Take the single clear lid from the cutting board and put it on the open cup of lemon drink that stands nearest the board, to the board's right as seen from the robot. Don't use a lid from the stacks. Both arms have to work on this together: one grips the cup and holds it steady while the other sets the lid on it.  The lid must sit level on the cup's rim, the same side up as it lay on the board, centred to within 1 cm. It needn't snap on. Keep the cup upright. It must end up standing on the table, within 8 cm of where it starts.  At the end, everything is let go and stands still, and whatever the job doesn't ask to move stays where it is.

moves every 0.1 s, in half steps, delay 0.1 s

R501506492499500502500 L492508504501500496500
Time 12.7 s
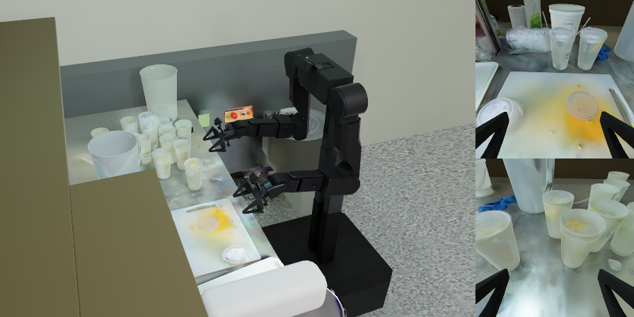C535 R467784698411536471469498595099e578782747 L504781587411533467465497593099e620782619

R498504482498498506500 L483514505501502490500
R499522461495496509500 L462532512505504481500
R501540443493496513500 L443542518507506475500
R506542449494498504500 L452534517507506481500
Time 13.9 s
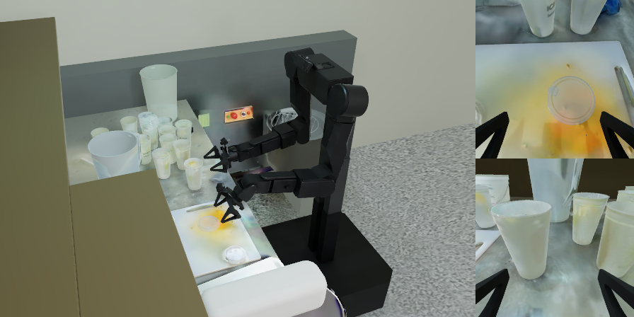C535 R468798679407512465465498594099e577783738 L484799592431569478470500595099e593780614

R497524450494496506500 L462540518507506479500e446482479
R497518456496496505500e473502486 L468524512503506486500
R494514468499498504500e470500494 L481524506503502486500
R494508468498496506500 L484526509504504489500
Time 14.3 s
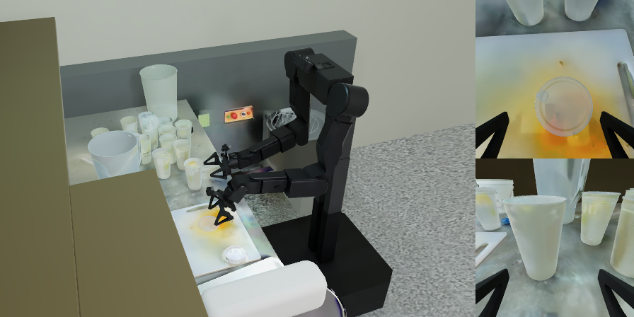C535 R469802673407507464464500593099e575784734 L478805594439577482472501596099e585778611

R492506480 L481518510503504491500
R492508482497498503500 L483514511503502492500
R492502480496498505500 L483512513503502492500
R492502482 L488512510502502494500e483490488
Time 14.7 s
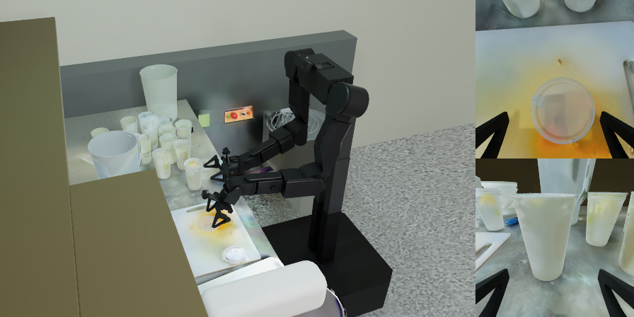C535 R469804671407503464464499593099e573784734 L476808595444581484473501596099e580776610

R495500477497498503500e475498499 L487510508502502494500e484490486
R497498473496498505500e473498499 L489512507501504492500
R494498475501494504500 L494510494
R489498496 L495504496
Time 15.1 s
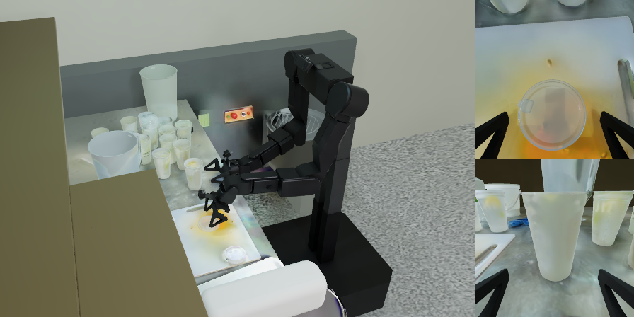C535 R469805667407501463463501593099e571784733 L473809597447583486474500597099e577775610

R489496500 L499504497
R490494499
R490494499
R492496499
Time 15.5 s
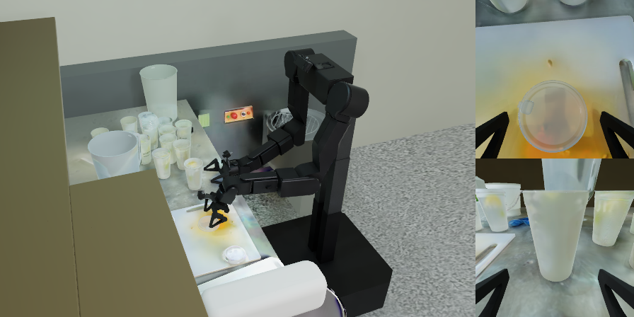C535 R469805667407501463463501593099e570784733 L473810597447584486475500597099e577775610

R496498501
hold
hold
hold
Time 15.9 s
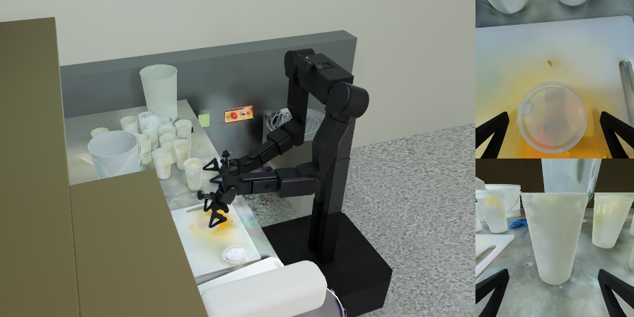C535 R468805667407501463463500593099e569783733 L473810597447584486475500597099e576775609

hold
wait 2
R492500497 L500504500
R487500495 L498508499
R469498491 L499516497
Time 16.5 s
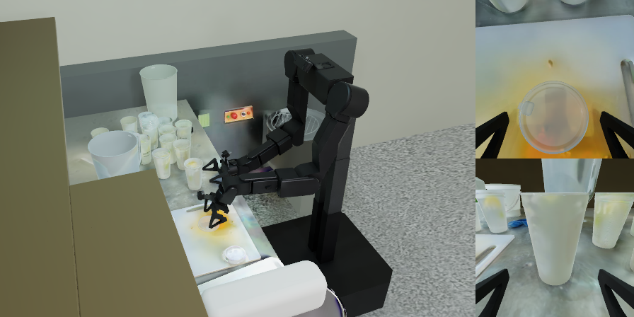C535 R467805667407501463463500593099e568783733 L473810597448584486475500597099e576774609

R458498487 L499518497
R467498490 L501514498
R474500491 L501510498
R480508491e470494496 L499508497
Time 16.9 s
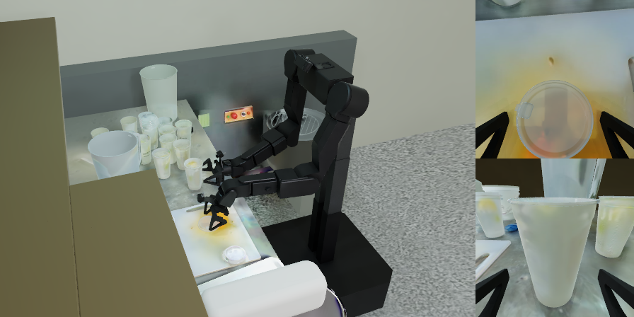C535 R461804665407500462462500593099e562783730 L473813596448584486474501597099e576774609

R476504489e466494494 L498510499
R481498487 L501508498
R485502495 L500506500e502496488
R489506494 L500504500e500496487
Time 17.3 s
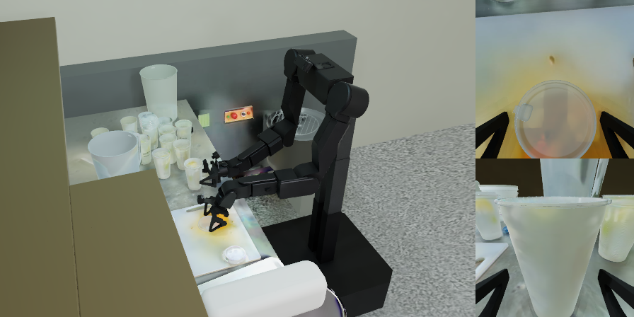C535 R456804663407500463463500593099e556782729 L473815596448584486474500597099e576774609

R487502493 L501506496
R486500493 L499504497
R491498495
R494500494 L499502502
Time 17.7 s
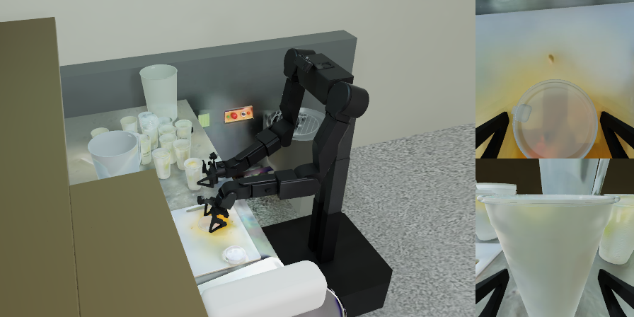C535 R454804662407500463463500593099e554781728 L473816596448584486475500597099e576774607

R496502494e485496501 L499502502
R496500494e487496502
R498496493
R500500500
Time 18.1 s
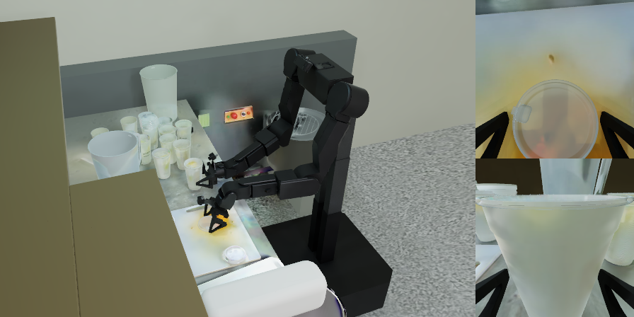C535 R453804661407501462462501593099e552781728 L473816596448584486475501597099e576774607

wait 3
R500500500500500500495 L499502502500500500495
R500500500500500500495 L499502502500500500495
R500500500500500500492 L501502503500500500492
R500500500500500500492 L501502503500500500492
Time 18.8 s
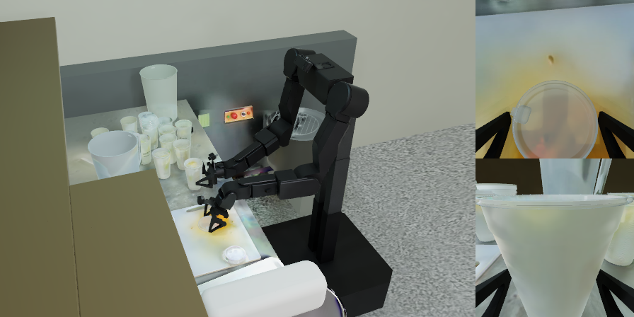C535 R453805661407501462462501593093e552781728 L473816596447584486475501597093e576774607

R499500502500500500492 L501502503501500498492
R500500500500502500492 L501502503501500498492
R499500502502502501492 L499500502502500501495
R501500498500500500492 L500500500502500501495
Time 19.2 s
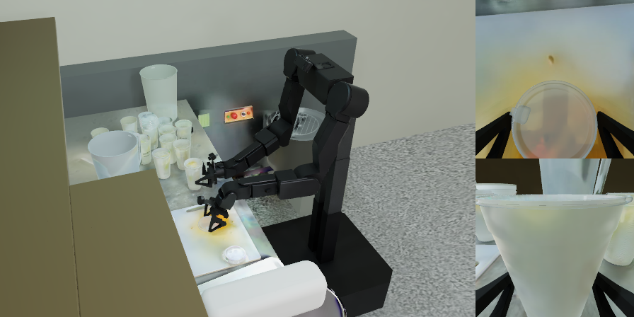C535 R453805661407501463463500593080e552781728 L473816596447584486475501597091e576774607

R501500498500500500492 L502500501500500500506
R501500498500500500492 L502502501
R501500498500500500492
R501500498500500500492
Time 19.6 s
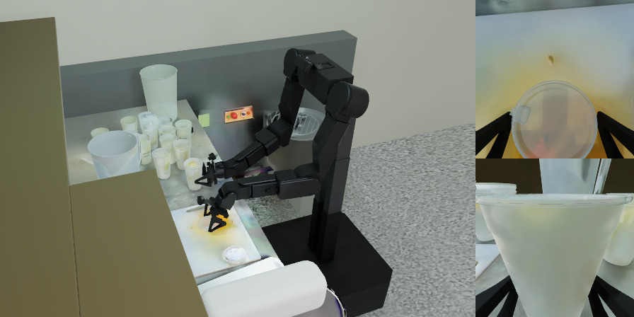C535 R453805661407501463463500593069e552781728 L473816596447584486475500597091e576774607

R501500498500500500495
R501500498500500500495
R501500498500500500506 L502490501
L500478500
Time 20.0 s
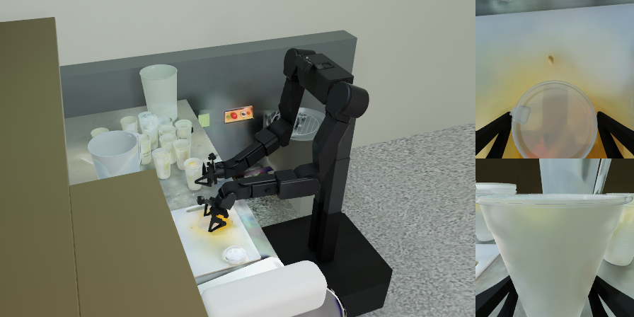C535 R453805661407501463463500593069e552781728 L473816596447584486475500597091e576774607

L497448503502504501500
L492420504501508504500
L488424498499506510500
L485424505497506509500
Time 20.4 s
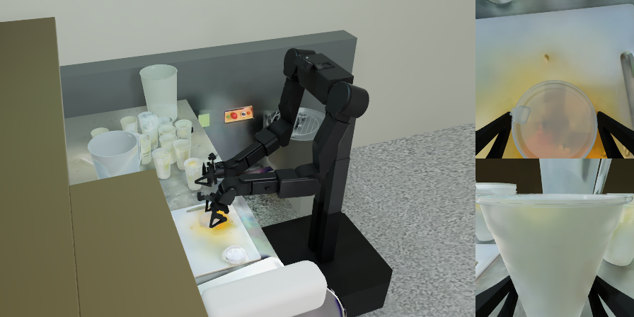C535 R453805661407501463463500593069e552781728 L474810597450586489477500597091e576774607

L486422521499508504500
L479408529497510508500
L471406539499510510500
Re490498509 L472418549499512510500
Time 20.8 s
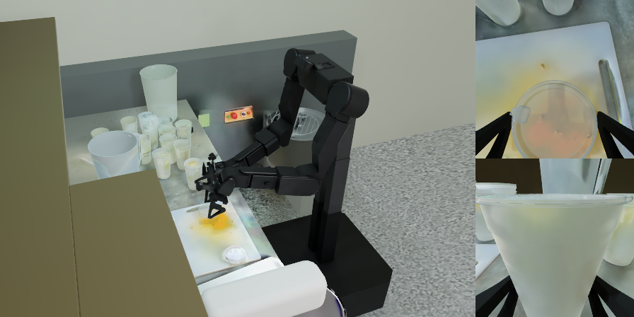C535 R453805661407501463463500593069e551781728 L473799600450586490482501598091e574773606

Re490496509 L471426562501514509500
L473432569502512507500
L471434568499510508500e466484507
L471438570499512508500e464482504
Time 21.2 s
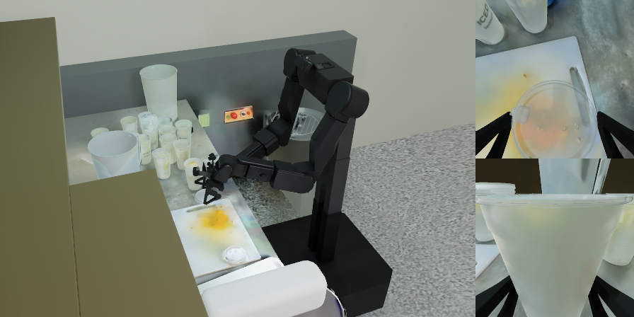C535 R453805661407501464464500593069e551780729 L469789611449586494489500599091e569771608

L472442571498514506500
L475444570501512504500
L472444577502514507500
L474452573500512506500e462478512
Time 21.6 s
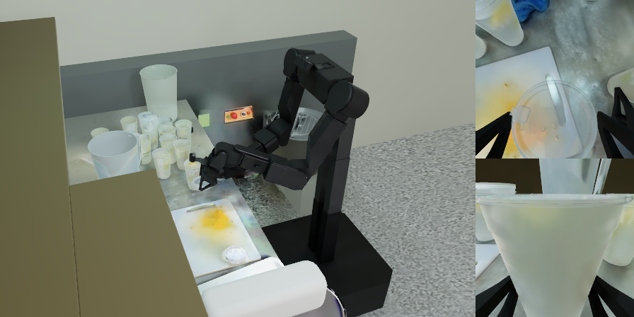C535 R453805661407501463463500593069e550780729 L465781624448585498497500600091e563768610

L474462572499510504500e462476505
L476470574499512504500
L475484576501512503500
L477496581502512501500
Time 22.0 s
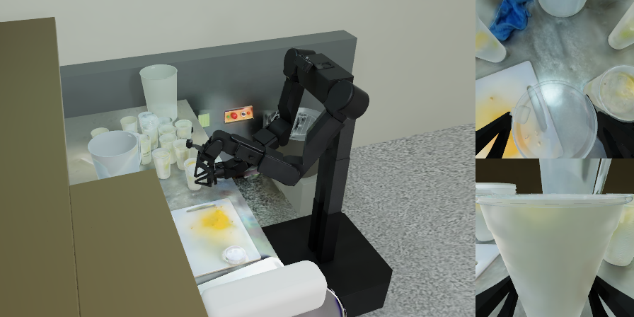C535 R453805661407501463463500593069e550780729 L460775637446584501504501600091e556764613

Re493498508 L477500577500510500500e463474514
Re493498508 L484496545500506500500e469474491
L486498533496508501500
L485506531500506500500
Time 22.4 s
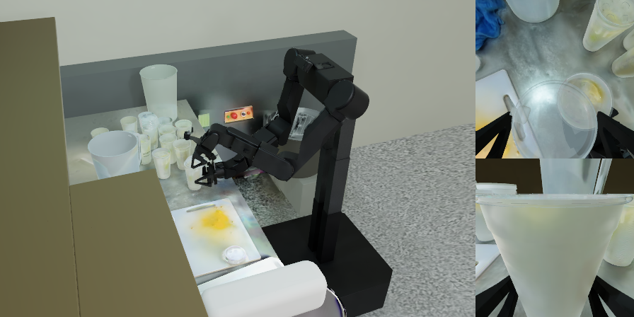C535 R453805661407500463463500593069e549780730 L457775651446584506511500599091e550760617

L488512538498506499500
L490502541e477478500
L489498536e475474493
L487494519495504502500
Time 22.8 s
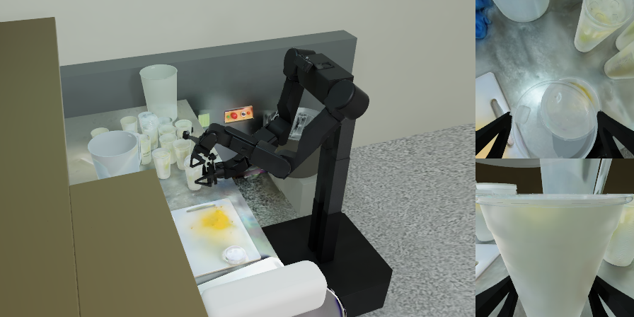C535 R453805661407500463463500593069e549780730 L455777658446584508513499599091e548758618

L493504508
L495504513
L494502517e484482492
L495496519e481478489
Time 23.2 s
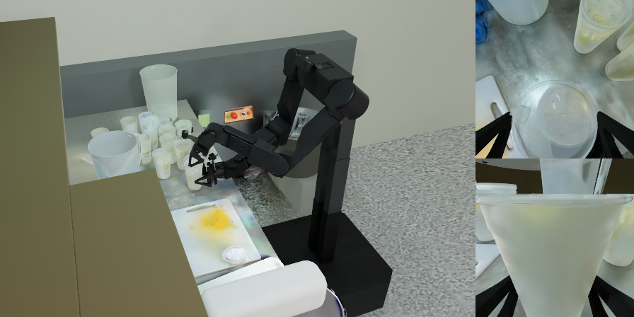C535 R453805661407500463463500593069e549780730 L454778659447584507513499599091e546756618

L492492510495504502500
L492498504
L495502502
L497498503e491488490
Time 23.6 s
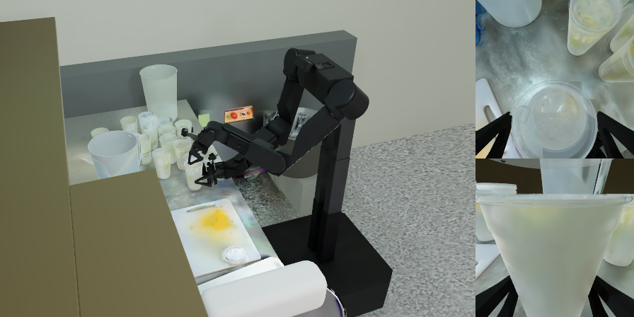C535 R453805661407500463463500593069e549780730 L453778662446584507514500599091e543753618

L497494501e491488488
L495492496
L497494490
L496496492
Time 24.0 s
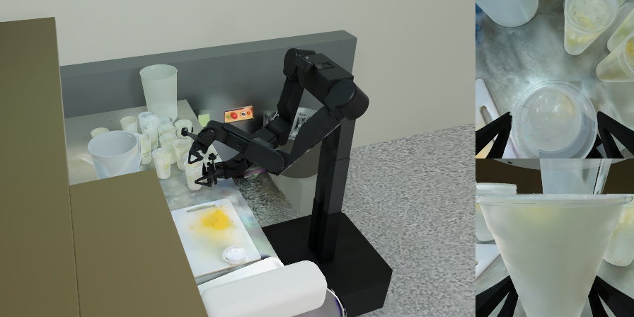C535 R453805661407500463463500593069e549780730 L453778664447584508515500599091e542752617

L498496495
L498494495
L498496495
L498496495
L498496495
L498496495
L498494495
L498496495
L497494497
L499494497
L499494497
L498496499
L498494499
L498494499
L498494499
L498494499
L498494499
L498496499
